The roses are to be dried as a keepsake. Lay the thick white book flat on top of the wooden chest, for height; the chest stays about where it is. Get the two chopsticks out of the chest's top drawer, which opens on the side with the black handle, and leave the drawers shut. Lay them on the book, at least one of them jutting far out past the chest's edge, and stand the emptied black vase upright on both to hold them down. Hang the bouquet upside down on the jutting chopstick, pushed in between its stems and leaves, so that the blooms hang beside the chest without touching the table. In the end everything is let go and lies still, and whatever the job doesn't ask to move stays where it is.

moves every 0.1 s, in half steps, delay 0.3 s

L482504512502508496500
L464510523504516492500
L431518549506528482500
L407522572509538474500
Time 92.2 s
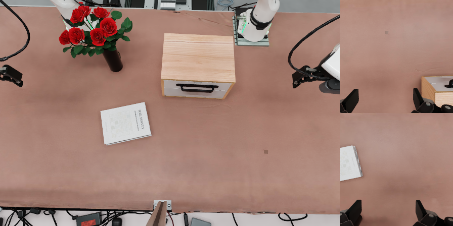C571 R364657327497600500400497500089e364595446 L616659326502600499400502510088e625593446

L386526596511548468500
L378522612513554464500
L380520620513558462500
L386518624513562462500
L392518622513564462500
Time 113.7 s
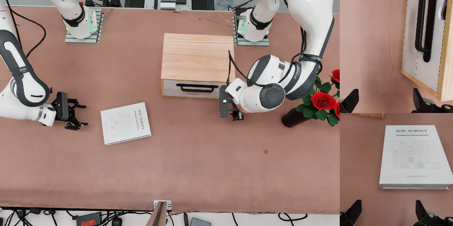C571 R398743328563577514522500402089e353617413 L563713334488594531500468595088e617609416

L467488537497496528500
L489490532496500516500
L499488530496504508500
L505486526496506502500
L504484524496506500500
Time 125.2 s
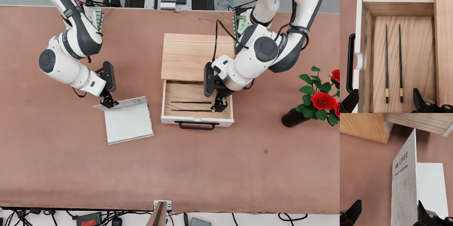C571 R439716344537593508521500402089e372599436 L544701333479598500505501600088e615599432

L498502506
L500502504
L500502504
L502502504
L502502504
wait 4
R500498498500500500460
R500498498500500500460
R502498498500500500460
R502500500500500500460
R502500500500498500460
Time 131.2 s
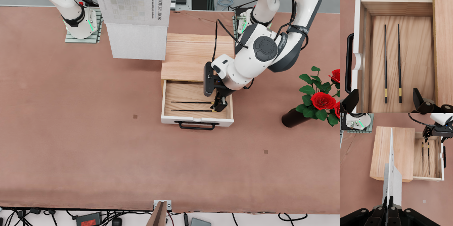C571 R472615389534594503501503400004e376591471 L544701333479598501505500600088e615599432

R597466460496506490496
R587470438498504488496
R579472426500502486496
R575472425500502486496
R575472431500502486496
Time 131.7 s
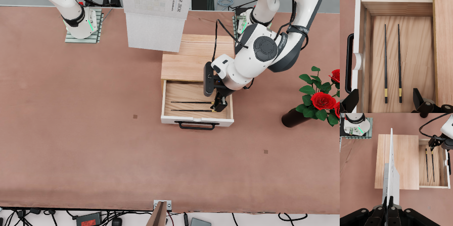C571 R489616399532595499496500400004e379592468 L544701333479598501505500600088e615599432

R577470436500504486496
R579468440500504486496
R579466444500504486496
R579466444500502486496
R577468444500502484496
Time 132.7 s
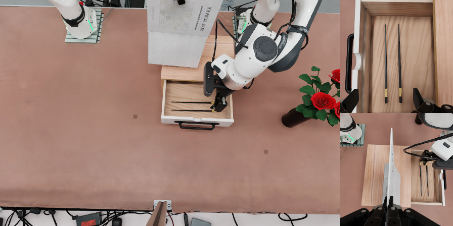C571 R511625384533595498497499400004e391601441 L544701333479598501505500600088e615599432

R510460476500506490496
R508458478498506490496
R508458478498506490496
R508460480498504490496
R508464484498502492496
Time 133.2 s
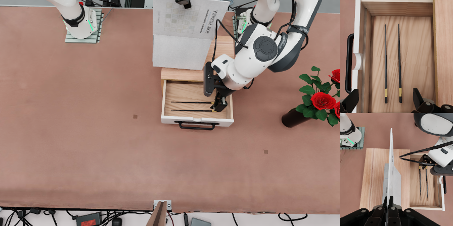C571 R514625382534594500497501400004e396605437 L544701333479598501505500600088e615599432

R508472490500502492496
R506480496
R504490500
R502496504
hold
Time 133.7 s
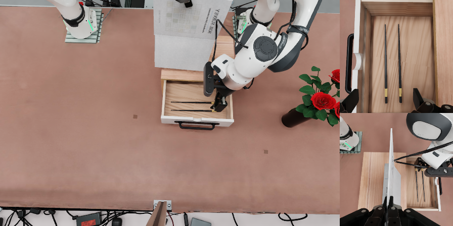C571 R514621379537593498495500400004e396606436 L544701333479598501505500600088e615599432

hold
hold
R496502500
R496502498
R496502498
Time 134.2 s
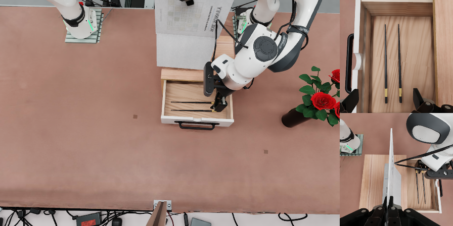C571 R515619379538593499495501400004e397606436 L544701333479598501505500600088e615599432

R496502498
R496502498
R496502500
hold
hold
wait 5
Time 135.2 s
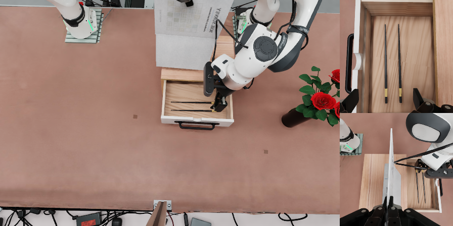C571 R515620379537593499495501400004e397606436 L544701333479598501505500600088e615599432

hold
hold
hold
hold
hold
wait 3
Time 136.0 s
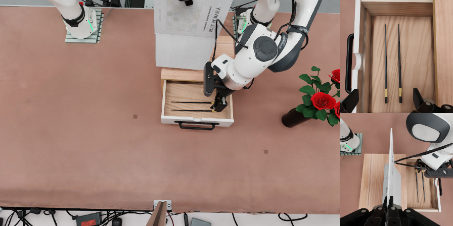C571 R514620379537593498494500400004e396606436 L544701333479598501505500600088e615599432

R502514500
R502528500
R500540502
R498546506
R497538530
R495528554
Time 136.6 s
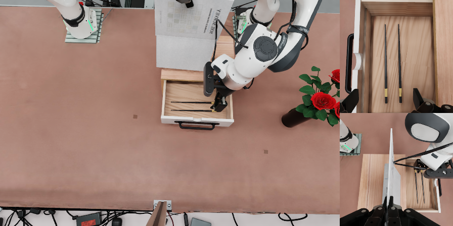C571 R515622378538593497494500400004e395605437 L544701333479598501505500600088e615599432

R496520578
R498524592
R498530594
R496534592
R494540586
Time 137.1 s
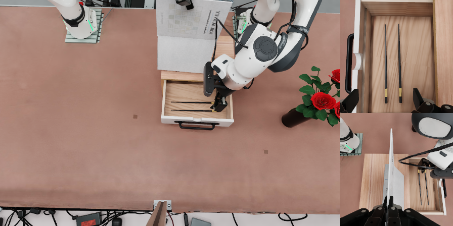C571 R516627386539592498495500400004e390601443 L544701333479598501505500600088e615599432

R494544582
R494550578
R493554576
R493560572
R493562568
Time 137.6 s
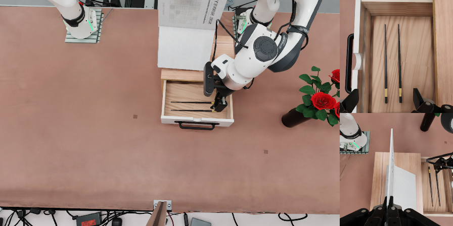C571 R517632400538592497496499400004e386596453 L544701333479598501505500600088e615599432

R493566562
R493568558
R495570552
R495570548
R495568540
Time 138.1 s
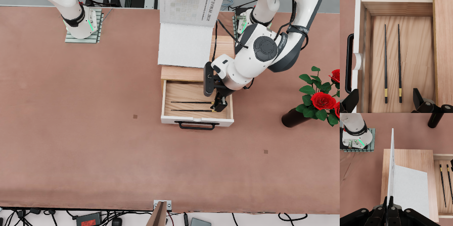C571 R517642413538592498495499400004e383593463 L544701333479598501505500600088e615599432

R495562534
R497556530
R497550526
R494544522
R494542522
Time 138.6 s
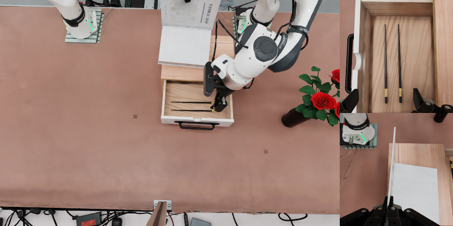C571 R517656420538592498495500400004e382592469 L544701333479598501505500600088e615599432

R494526516
R494512514
R494500510
R494498510
R494498510
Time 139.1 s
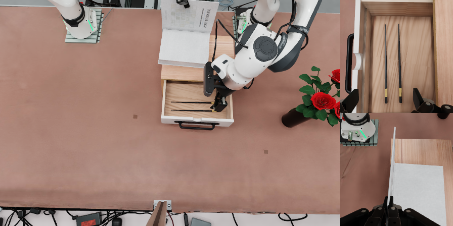C571 R518664423538592497495499400004e382592470 L544701333479598501505500600088e615599432

R494498510
R494498510
R494498508
R496498508
R496498506
R498500504
hold
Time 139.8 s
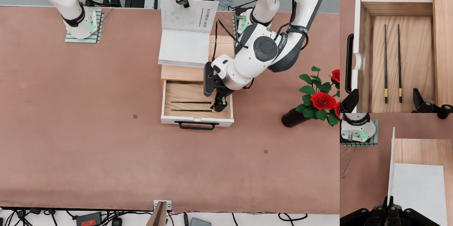C571 R517664423538592497494499400004e381592470 L544701333479598501505500600088e615599432

hold
hold
hold
hold
R502498500500498500540
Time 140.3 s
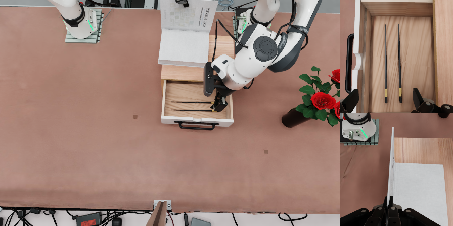C571 R517664424538593498495500400004e381592471 L544701333479598501505500600088e615599432

R502498498500498500540
R502498498500498500540
R498510500500500502540
R494520502502500504540
R494522502502500504540
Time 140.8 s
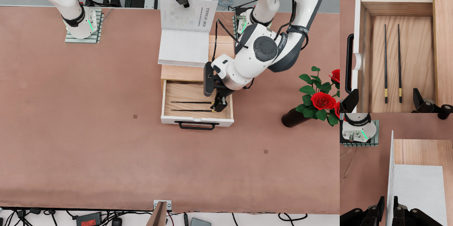C571 R517662424539592498495500400026e381592471 L544701333479598501505500600088e615599432

R496520500500500502530
R500516498500500502516
R502510498
R504504498
R506502496
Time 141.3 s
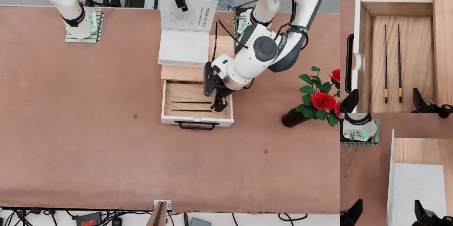C571 R516663424537593498495500400089e381592471 L544701333479598501505500600088e615599432

R506500496
R506500496
R506500496
R506502498
R504502498
R504510484
R501518470
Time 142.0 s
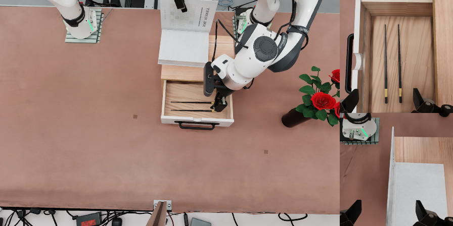C571 R516664424537593498495500400089e381592471 L544701333479598501505500600088e615599432

R501526454
R499528442
R497526436
R497522434
R497516438
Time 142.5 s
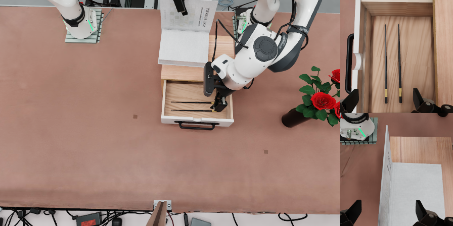C571 R517666421537593498494500400089e382593468 L544701333479598501505500600088e615599432

R499510442
R501502460
R504496476500494498500
R504492488498494498500
R502490492498494500500
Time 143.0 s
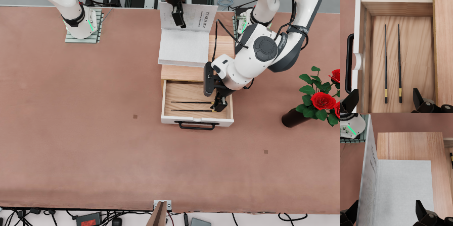C571 R516671410537593498492500400089e383593461 L544701333479598501505500600088e615599432

R500490494
R498492494
R498510486
R496530476
R495548468
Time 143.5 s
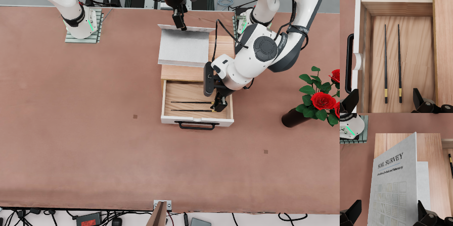C571 R516671408538593498493500400089e384594459 L544701333479598501505500600088e615599432

R497562462
R499568460
R499572460
R499572466
R499572470
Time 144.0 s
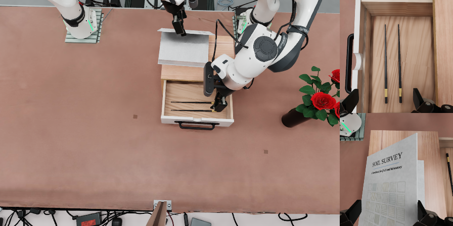C571 R516676403537593497495499400089e385595455 L544701333479598501505500600088e615599432

R499568470
R499566470
R499558462
R499550452
R499524444
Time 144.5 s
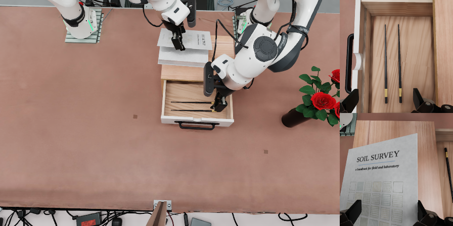C571 R515688394537593498495500400089e387598446 L544701333479598501505500600088e615599432

R501498438
R505454444
R503422456
R495416464510510500500
R487422470522522498500
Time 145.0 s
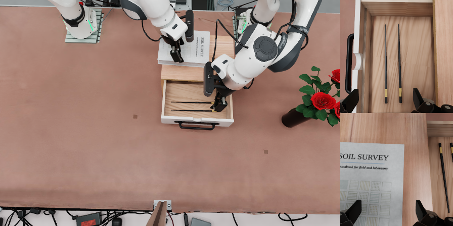C571 R514694384537593498495500400089e388601439 L544701333479598501505500600088e615599432

R465458461538542493500
R449488451552556489500
R433514437562564487500
R427528427568568485500
R429532427572568483500
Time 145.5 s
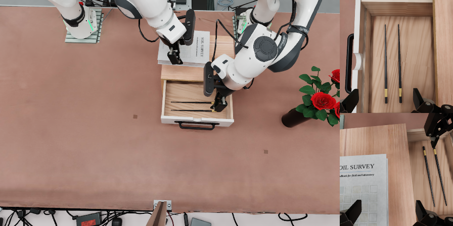C571 R512682374539592501483508402089e387602437 L544701333479598501505500600088e615599432

R435532431574568481500
R441528439576566481500
R447520443576564479500
R453514445578562478500
R455508445580560478500
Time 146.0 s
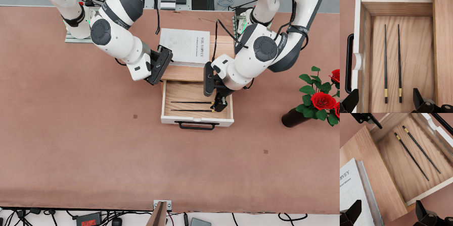C571 R495689356553583519446550432089e380605428 L544701333479598501505500600088e615599432

R457506447582558478500
R459504445582556476500
R459502445582556476500
R459500445584554474500
R457500443584554474500
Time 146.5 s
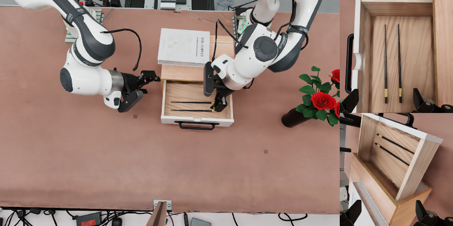C571 R483694345569567529436574480089e373610419 L544701333479598501505500600088e615599432

R455498439584554474500
R451498435584552474500
R447498431584552474500
R441500425583552472500
R436502419583552472500
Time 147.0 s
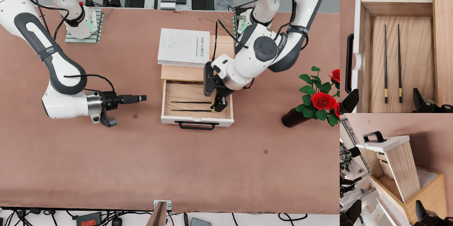C571 R471699334586542528450577540089e364619410 L544701333479598501505500600088e615599432

R426506409581554470500
R420508402581554470500
R414510396577554470500
R408512392573554471500
R416512398563550471500
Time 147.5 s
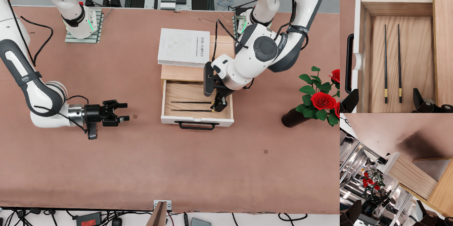C571 R457704319597519512480549585089e354627405 L544701333479598501505500600088e615599432

R426512403554546475500
R446506423542536479500
R465502439532530483500
R483494460522520488500
R495490474514514492500
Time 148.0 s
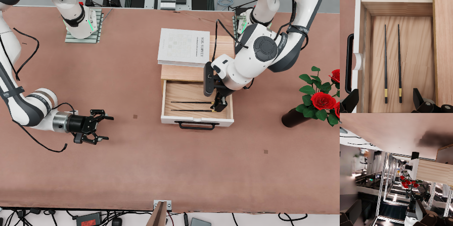C571 R440709302599504486513513598089e346633402 L544701333479598501505500600088e615599432

R502486482510510494500
R502486484508508494500
R502486484508508496500
R502488486508508496500
R504490490506506496500
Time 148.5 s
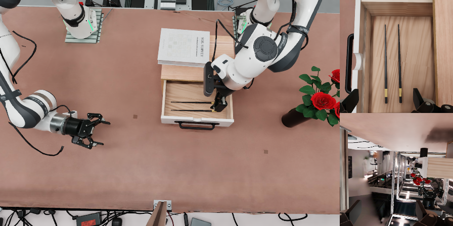C571 R436711297598501480520503598089e344636402 L544701333479598501505500600088e615599432

R504492496
R504496500
hold
hold
hold
